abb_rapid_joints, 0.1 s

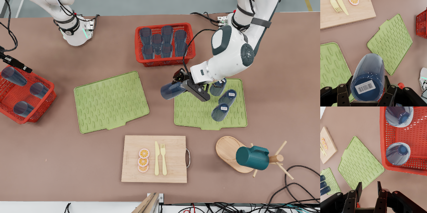R joints -9 -19 -18 -143 29 114 -12, 405 -596 265, 12 52 -84, -44 -73 -52, 36. L joints -12 11 -20 -117 -40 133 19, 490 124 243, -10 -56 -82, -37 -74 56, 65. Camera 891 64 1040, -35 -3 -93, 0 100 -3
T_ROB_R: MoveAbsJ [-9.2,-19.2,-18.0,-143.1,28.8,114.5,-11.7], vmax, fine, tool0;
T_ROB_R: g_MoveTo 36.4;
T_ROB_L: MoveAbsJ [-11.7,10.9,-19.7,-116.8,-39.9,132.8,19.3], vmax, fine, tool0;
T_ROB_L: g_MoveTo 65.1;

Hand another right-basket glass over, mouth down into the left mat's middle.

T_ROB_R: MoveAbsJ [-12.6,-20.6,-15.7,-144.6,19.9,118.7,-4.7], vmax, fine, tool0;
T_ROB_R: g_MoveTo 35.8;
T_ROB_L: MoveAbsJ [-11.1,4.9,-17.6,-122.3,-29.1,130.0,15.3], vmax, fine, tool0;
T_ROB_L: g_MoveTo 24.5;
